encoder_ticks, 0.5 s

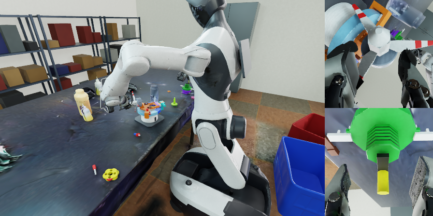R joints 49 -39 -84 -94 -29 -38 38, 352 -504 132, -6 -25 -97, 98 -20 -1, 74. L joints -23 -33 60 -84 -96 -8 -45, 442 250 185, 25 -78 -58, 55 -38 75, 46. Camera -279 985 684, 46 -75 -47, -85 -53 0
2610,1608,1089,974,1718,1614,2476,74,1787,1667,2730,1093,951,1960,1535,46

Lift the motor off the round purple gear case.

2592,1608,1091,987,1706,1619,2463,74,1787,1667,2730,1093,951,1960,1535,46
